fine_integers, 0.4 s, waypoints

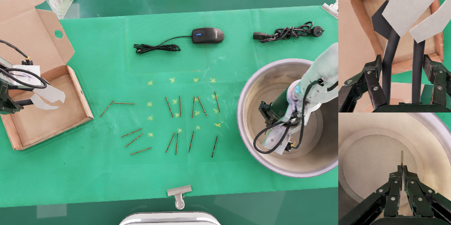R 350 -303 116, -12 -2 -99, 44 90 -7, 3. L 430 372 177, 2 4 -100, -99 -12 -2, 64. Camera 252 -20 953, 16 0 -99, -2 -100 0
35025,-30269,11587,-6863,-29494,751,311,43038,37203,17670,-23158,20548,250,6425

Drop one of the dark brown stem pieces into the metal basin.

34998,-30952,10569,-6861,-29459,697,0,43034,37206,17665,-23161,20547,228,2298
